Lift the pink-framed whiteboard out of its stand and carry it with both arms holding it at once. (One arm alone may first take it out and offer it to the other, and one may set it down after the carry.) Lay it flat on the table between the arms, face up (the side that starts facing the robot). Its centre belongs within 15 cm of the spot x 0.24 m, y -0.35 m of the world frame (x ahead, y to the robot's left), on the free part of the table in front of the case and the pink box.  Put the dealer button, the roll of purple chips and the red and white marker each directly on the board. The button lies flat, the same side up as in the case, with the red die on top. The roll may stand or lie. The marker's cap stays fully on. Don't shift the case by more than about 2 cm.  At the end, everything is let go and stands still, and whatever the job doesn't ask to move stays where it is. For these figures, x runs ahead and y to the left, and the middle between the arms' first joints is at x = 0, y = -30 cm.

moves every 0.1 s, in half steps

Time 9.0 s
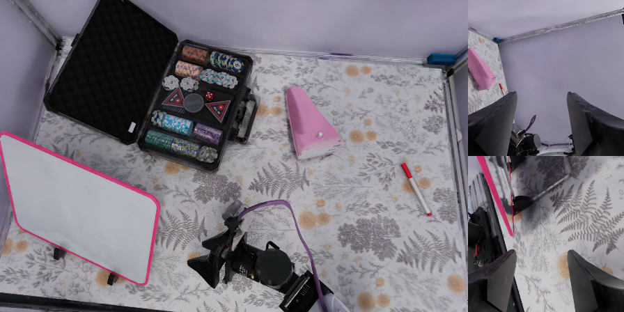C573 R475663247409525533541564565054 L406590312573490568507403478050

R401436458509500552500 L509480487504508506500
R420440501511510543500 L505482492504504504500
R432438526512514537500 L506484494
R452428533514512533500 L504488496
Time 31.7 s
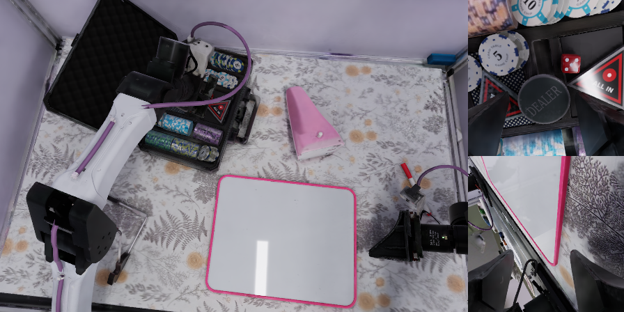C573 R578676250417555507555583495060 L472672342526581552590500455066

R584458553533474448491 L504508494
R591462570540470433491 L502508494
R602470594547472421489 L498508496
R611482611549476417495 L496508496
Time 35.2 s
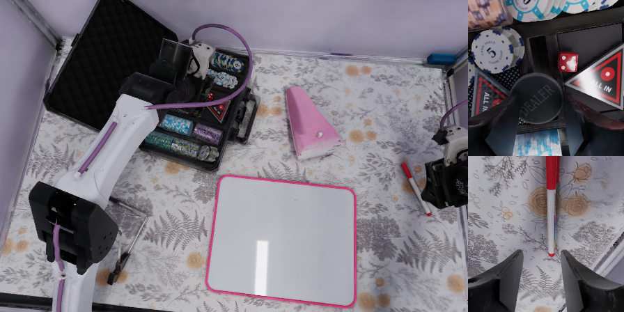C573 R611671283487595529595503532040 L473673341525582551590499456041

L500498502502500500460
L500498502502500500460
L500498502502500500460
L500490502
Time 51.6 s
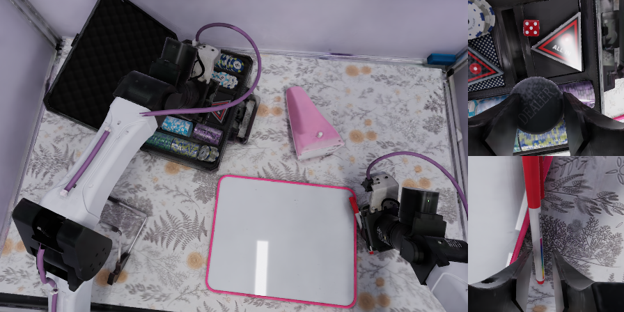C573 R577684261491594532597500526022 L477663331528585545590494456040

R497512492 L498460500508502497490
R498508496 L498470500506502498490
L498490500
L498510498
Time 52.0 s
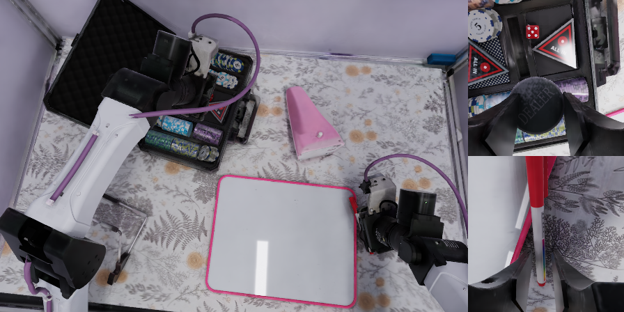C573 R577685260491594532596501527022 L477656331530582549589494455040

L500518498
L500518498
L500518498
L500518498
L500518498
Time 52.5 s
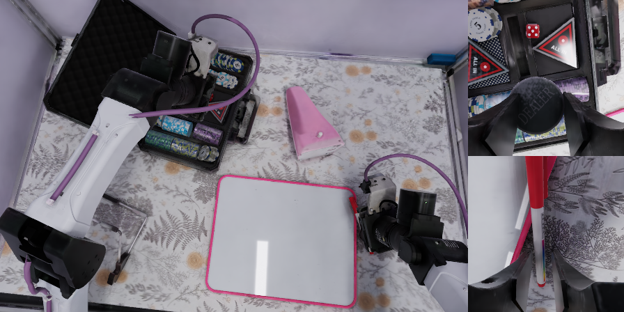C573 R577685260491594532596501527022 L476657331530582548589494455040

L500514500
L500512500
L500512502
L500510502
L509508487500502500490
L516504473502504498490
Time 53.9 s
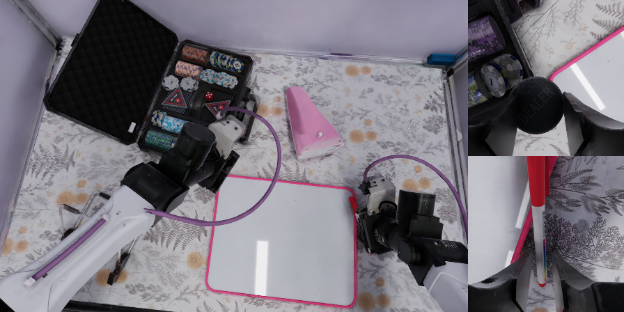C573 R577686260490594531596501527022 L490668294545576546576495435041

L585484426541520477490
L580498437537512478490
L569518451529502482490
L560534460523494484490
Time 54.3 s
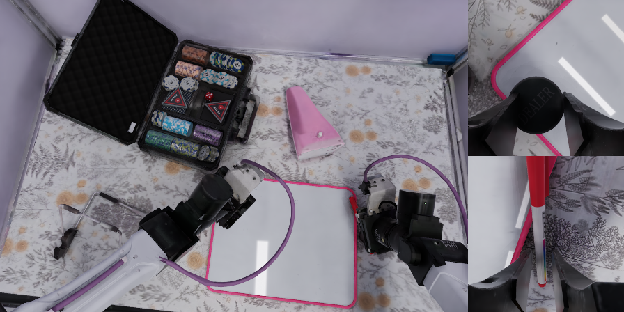C573 R577686260490594532596501527022 L500675279554570547567499425041

L547530481519490485490
L536534500515488485490
L521532513511488487490
L515522519509488489490
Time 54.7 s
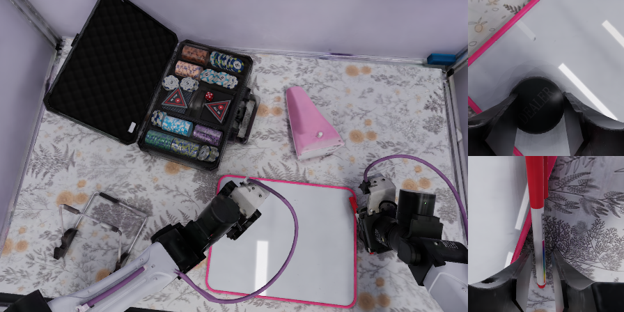C573 R577686260491594532596501527022 L503683275555567550567500426040

L517508517509490489490
L513506513507492492490
L508506507504492496490
L504508504502494498490
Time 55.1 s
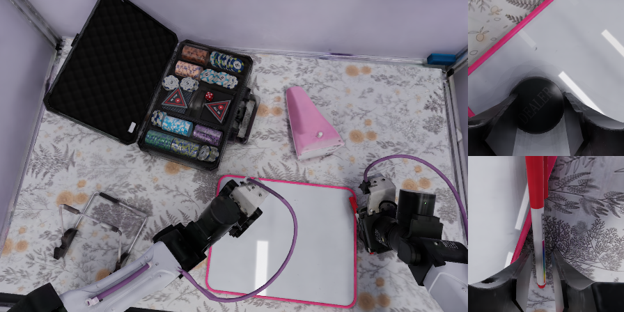C573 R577686260491594532596501527022 L505683277557563552568500426040

L504508504502492498490
L502508502502494498490
L502508502500494500490
L500508500500494500490
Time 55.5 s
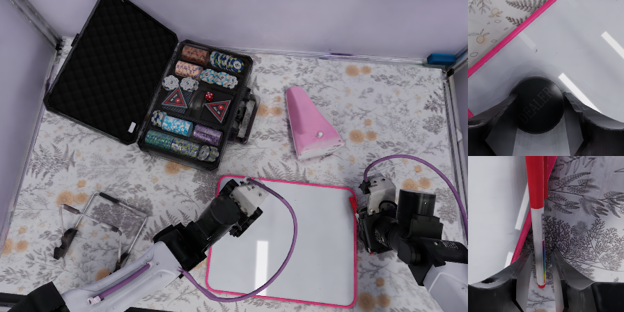C573 R577686260491594532596501527022 L505683277557563553568500427040

L500508500500494500490
L500508500500494500490
L500508498
L498508498
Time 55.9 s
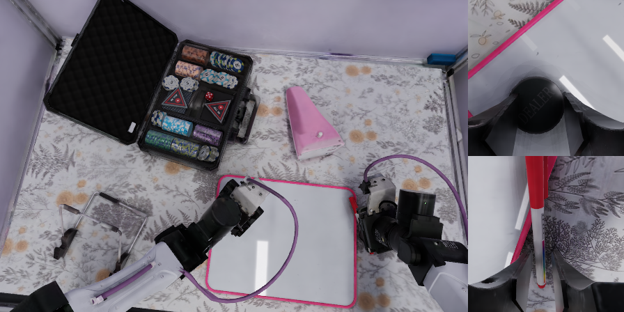C573 R577686260491594532596501527022 L505683278557562555570500428040

L498508496
L496508496
L496508494
L496508494
L496508494
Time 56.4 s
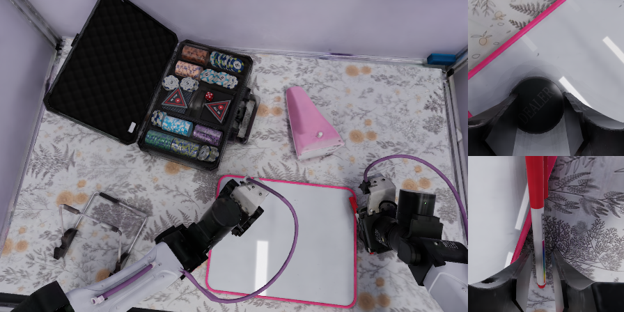C573 R577686260491594532596501527022 L505683278556561555570500429040

R498500500498500500478 L496506496498500502528
R500500500498500500478 L496506496498500502528
R498500498498502502487 L496506496496500502527
R500500498498502502492 L494508496
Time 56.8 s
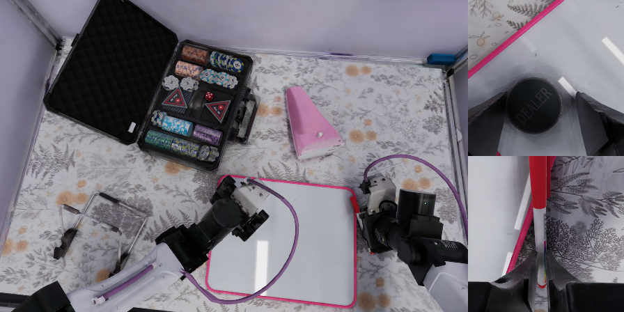C573 R577686260491594532596500527009 L506683278557561555570499429067

R498500498498500502492 L494508498
R498500498498500502492 L494506498
L494506498
R498492498 L494494498
R498484498 L494482498
R498460498 L490440507
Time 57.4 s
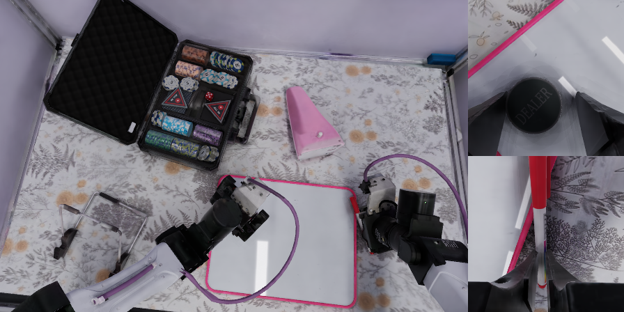C573 R577685260490595531596501527009 L506683278556562555570499429067

R498438500 L489400515498498504500
R488424501502506498492 L477372554498490502490
R476416506504510496492 L478346598504482496490
R450430495502520496492 L475340642507476492481
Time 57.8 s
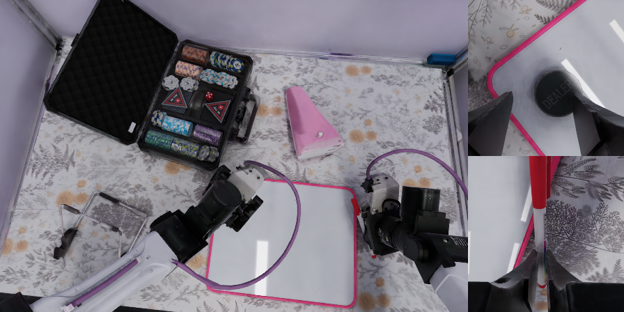C573 R574679258490596527597504525009 L499675284547571553575500434056

R425448485498526494492 L468352656507472492488
R412480476497526492492 L458386657504474496486
R410498476501524492492 L452426657500478500493
R437514490508520493492 L442456656496480500491
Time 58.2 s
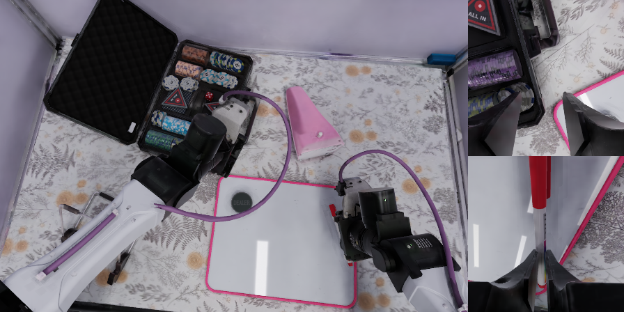C573 R560677254492597522598504521009 L492662306538571560585500447041

R466530496510518495492 L440460658500482500495
R493534510512516495492 L446452658504486500493
R501530522514512495492 L454442655508488497500
R504520528516508497492 L478448626512496497500
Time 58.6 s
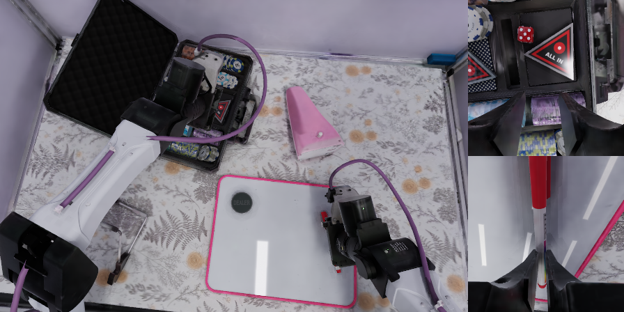C573 R556683250494598519599503515009 L479664333525577559593499462033

R502512528516504497492 L494458597512502497500
R502504526516502497492 L514466555512508497500
R503504522514502495492 L525462542516510497500
R503502518512502495492 L522452533518510495500
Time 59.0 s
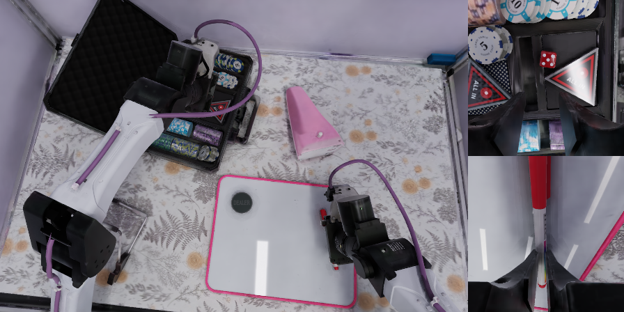C573 R555684252494597522599503514009 L477668339522580556593499464033

R505500516512502495492 L522438533522508495500
R505500514510502495492 L522432535524508492500
R505500512510502495492 L522430535526508492500
R505500512510502495492 L522432535526508492500
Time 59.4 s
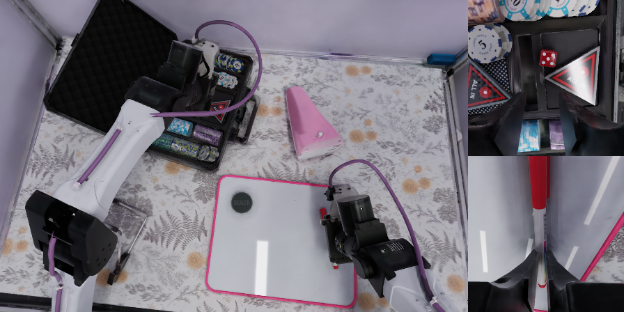C573 R555685252494597523599503514009 L477668339522580555593499464033

R505498510508502495492 L522432535526508492500
R505498510508500495492 L522434535524508492500
R505498510506500498492 L520440531522506493500
R505498510506500498492 L517456521516504493500
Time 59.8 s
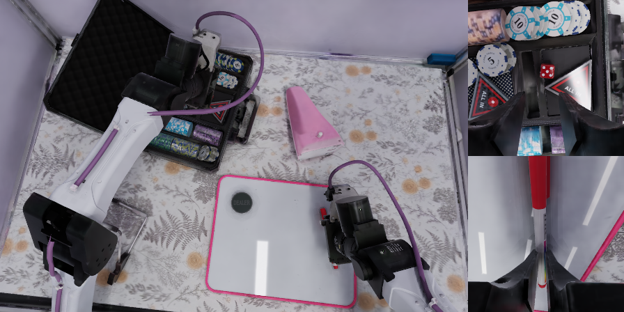C573 R555685252495597523599502514009 L479662343525575561592500461033

R505498510506500498492 L511478509508502495500
R505498510 L506488500
R505498510 L504490496
R505498510 L500492496
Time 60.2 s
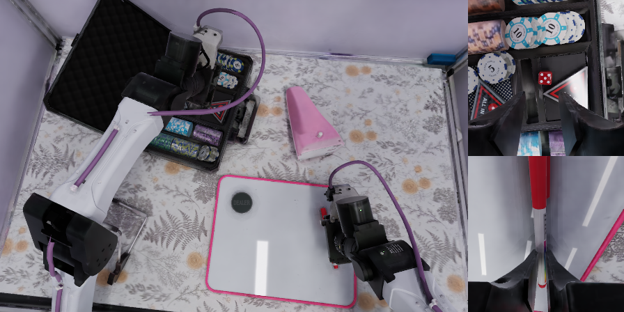C573 R556685252495597524599502514009 L480661344527574562592500461033

R505498508 L500492496
R503498508 L498492496
R502498506 L498492498
R502498504 L498492498
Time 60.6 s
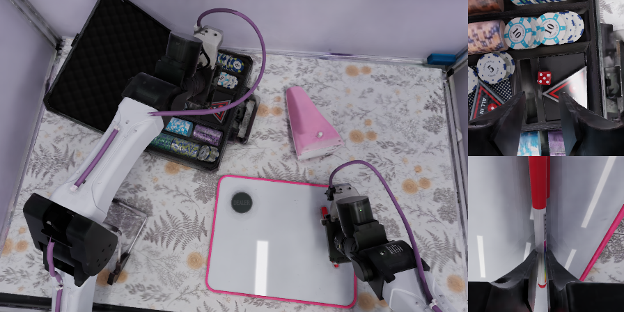C573 R556685253496597525599500513009 L480661344527573562592500460033

L498494498
L498494496
L498498496
L498502498
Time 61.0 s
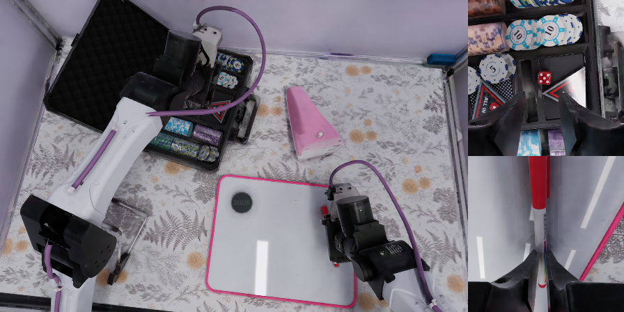C573 R556685253496597526599500513009 L480659344527573563592500460033

L498506498
L498512496
L498512498
R498500500500500502524 L498512498
R498500500500500502524 L498510498
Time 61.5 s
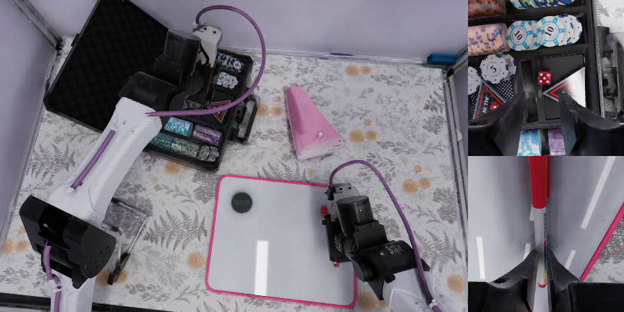C573 R556685254496596526599500513020 L480659344527572563592500460033

R498500500500500500521 L498510498
L498510498
R500500496 L498510498
R500500496 L498508500
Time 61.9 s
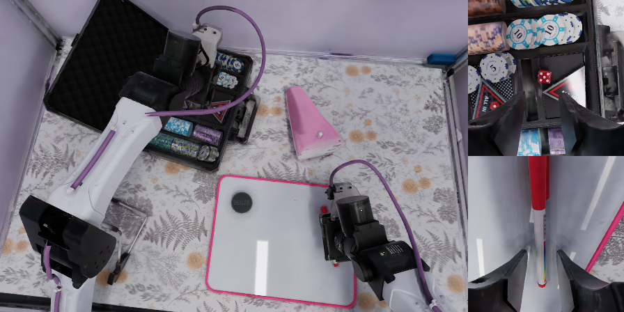C573 R556685254496596527599500513032 L480659344527573563592500460033

R500500494 L498508500
R500488496 L505524510500502500500
R500478496 L509540519500504500500
R494444500498494504500 L516564527500506500500
R488412507500488506500 L520586537500508500500
R466390534507468518500 L516586535500506502500
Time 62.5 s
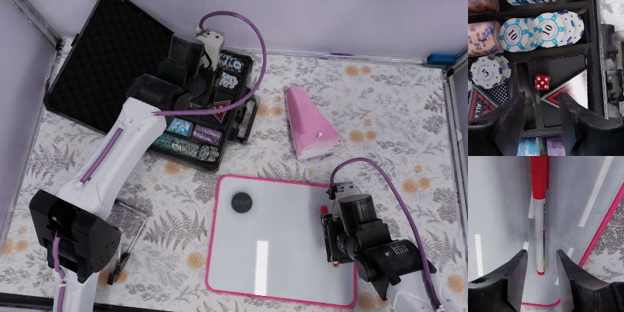C573 R556679254496596527599500516032 L481666345528574561591499460033

R449390549510450527500 L512566529502506500500
R433410554512430535508 L510536523506506500500
R426428557515418539508 L508514524510504497500
R420442561521412539510 L505514520510504499500
